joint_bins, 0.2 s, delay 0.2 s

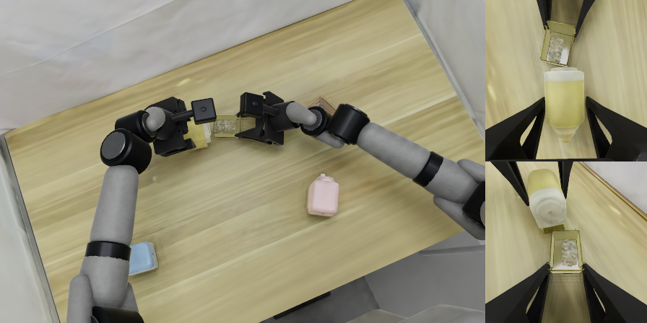R joints -8 30 -32 -107 6 29 -35, 479 15 29, 34 73 -59, 91 -42 0, 43. L joints -34 39 -38 -89 -14 11 -75, 497 129 56, -6 -40 -92, -98 19 -1, 55. Camera 197 131 945, 22 -9 -97, -39 -92 0

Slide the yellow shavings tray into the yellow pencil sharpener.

128 128 128 128 128 128 128 107 128 127 129 129 129 128 128 138
